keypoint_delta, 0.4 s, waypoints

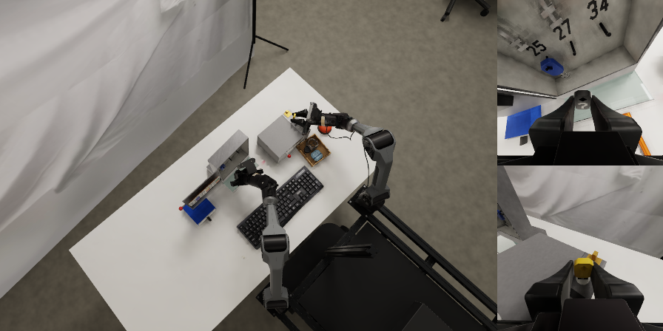R 204 1313 622, -88 39 27, 29 0 96, 25. L -56 1342 350, -55 75 37, 81 36 46, 25. Camera 1434, -1 96 28, 100 1 0

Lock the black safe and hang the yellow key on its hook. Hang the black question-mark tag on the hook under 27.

R500500500507500524493500476 L508469508491473530514499524
